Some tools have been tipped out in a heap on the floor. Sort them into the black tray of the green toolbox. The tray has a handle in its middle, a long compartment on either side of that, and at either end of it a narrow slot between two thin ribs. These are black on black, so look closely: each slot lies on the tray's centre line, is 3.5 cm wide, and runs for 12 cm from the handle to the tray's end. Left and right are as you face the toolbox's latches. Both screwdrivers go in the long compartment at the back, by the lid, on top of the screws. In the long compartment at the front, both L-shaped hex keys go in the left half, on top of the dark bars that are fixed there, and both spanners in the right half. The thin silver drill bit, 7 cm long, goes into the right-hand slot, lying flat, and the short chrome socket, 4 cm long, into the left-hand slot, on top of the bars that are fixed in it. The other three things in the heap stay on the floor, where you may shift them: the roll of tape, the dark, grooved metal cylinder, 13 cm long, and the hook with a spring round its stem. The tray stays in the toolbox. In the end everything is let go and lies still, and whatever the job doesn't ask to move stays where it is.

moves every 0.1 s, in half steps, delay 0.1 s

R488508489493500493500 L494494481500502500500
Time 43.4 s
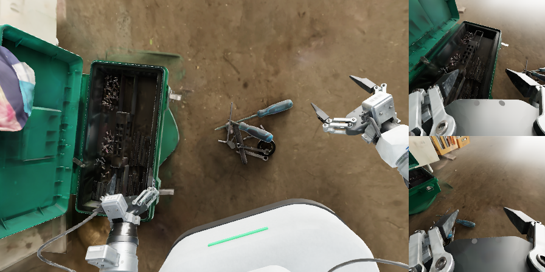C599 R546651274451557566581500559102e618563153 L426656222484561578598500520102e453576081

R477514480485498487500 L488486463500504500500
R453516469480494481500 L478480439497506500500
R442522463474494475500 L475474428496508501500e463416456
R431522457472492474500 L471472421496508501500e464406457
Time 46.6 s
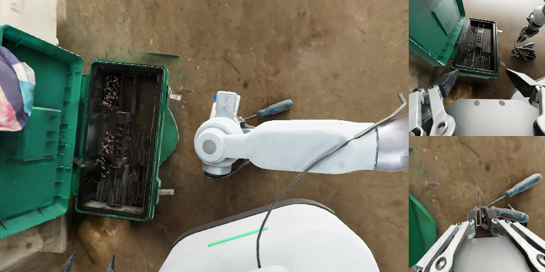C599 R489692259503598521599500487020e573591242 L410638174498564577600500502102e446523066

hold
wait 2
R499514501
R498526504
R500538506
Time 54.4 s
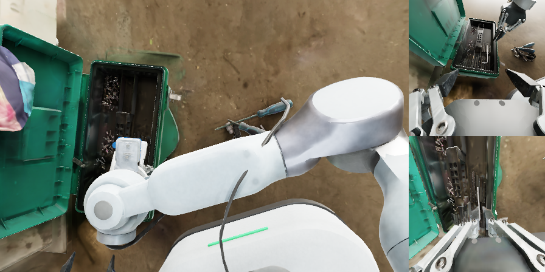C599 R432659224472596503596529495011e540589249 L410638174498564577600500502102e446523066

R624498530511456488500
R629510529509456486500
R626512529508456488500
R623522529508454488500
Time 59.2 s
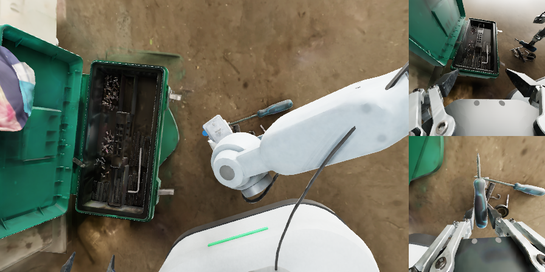C599 R489681234493600501584505554031e567562267 L410638174498564577600500502102e446523066

R433468450494544508490e489560470
R450476462494534505490
R474486480497516503490
R490494492
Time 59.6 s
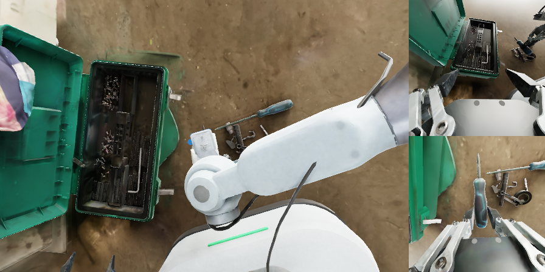C599 R477675226488599501596511527031e563572263 L410638174498564577600500502102e446523066

hold
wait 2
R478486496500504508490
R454474491498508515490
R416458484497512527490
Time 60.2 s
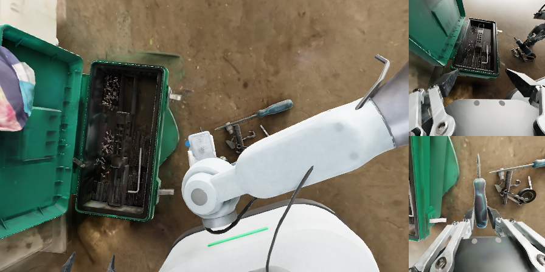C599 R474673225485599500596514524031e563573262 L410638174498564577600500502102e446523066

R391448480495516534490
R375446475494516538490e490546468
R372450475494516538490e485556460
R373460472493516536490
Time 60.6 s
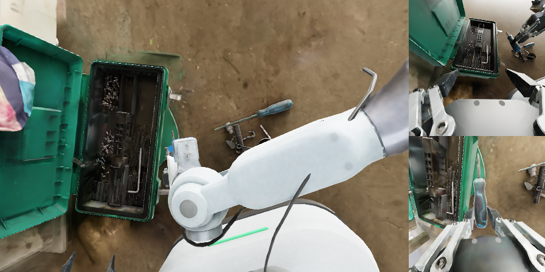C599 R452663221462592500592538513031e561579258 L410638174498564577600500502102e446523066

R368466476493514536490
R368476479491514535490
R369484481491512535490e461564436
R372492484491512532490e460566426
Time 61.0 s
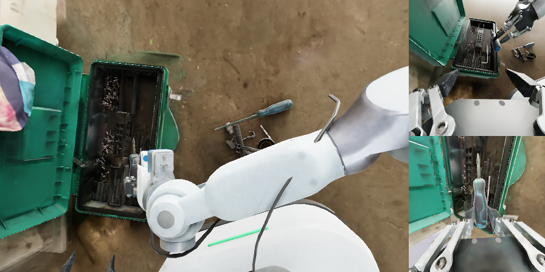C599 R424656215438579500579562502031e553589250 L410638174498564577600500502102e446523066

R375500481490512531490
R396522489493508522490
R421546496495504512490
R449558503
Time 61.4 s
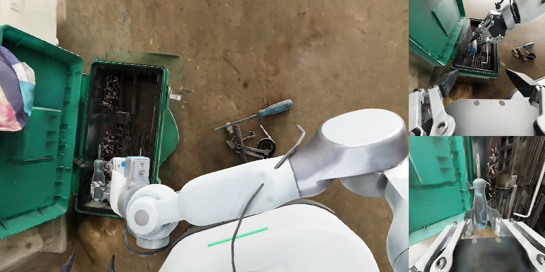C599 R400656211424565500565576493031e544599238 L410638174498564577600500502102e446523066

R466560504e469520460
R479550503e479516468
R484542503
R491520505
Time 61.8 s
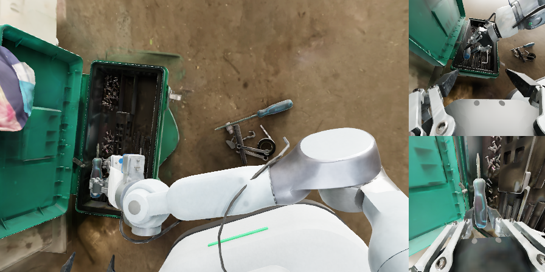C599 R393666211423564500564576492031e538602231 L410638174498564577600500502102e446523066

R499508501
hold
hold
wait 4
R500500500500500500514
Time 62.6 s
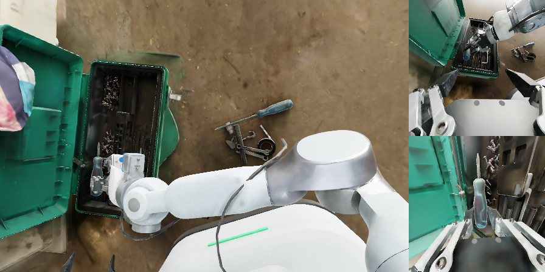C599 R392668212423564500564576492031e537602231 L410638174498564577600500502102e446523066

R500498500500500500507
R500498500500500500505
hold
R517482501
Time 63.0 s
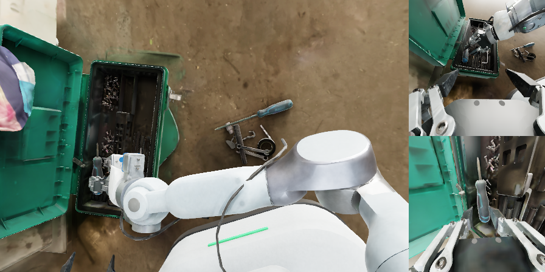C599 R392668212423564500564576492039e538602231 L410638174498564577600500502102e446523066

R534468502
R541440503
R540416502500502500500
R567428518493508493500
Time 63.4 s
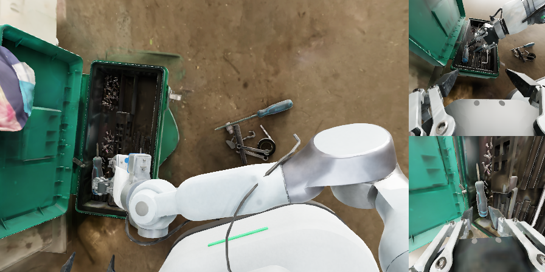C599 R399663212424565500565576492039e543602233 L410638174498564577600500502102e446523066

R597454533485512487500
R616484551483518481500e593490502
R618492555481520479500e590492492
R621500550480522481500
